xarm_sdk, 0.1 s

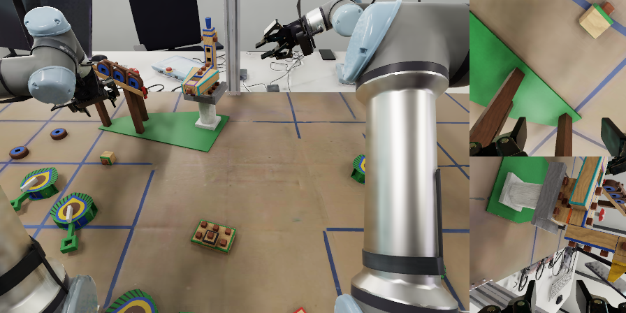R 860 -107 250, 9 87 -49, -17 50 85, 43. L 637 397 151, 39 9 -92, -50 86 -13, 74. Camera -67 -31 587, 74 2 -67, 2 -100 -1
right.set_servo_cartesian([859.8, -106.7, 249.8, 119.7, 11.3, -179.8])
right.set_gripper_position(421)
left.set_servo_cartesian([637.2, 397.1, 151.2, -172.1, 22.5, -146.6])
left.set_gripper_position(719)

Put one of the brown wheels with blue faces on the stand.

right.set_servo_cartesian([859.7, -106.6, 249.7, 119.7, 11.3, -179.8])
right.set_gripper_position(427)
left.set_servo_cartesian([674.1, 498.6, 96.9, -177.7, 32.2, -135.2])
left.set_gripper_position(718)
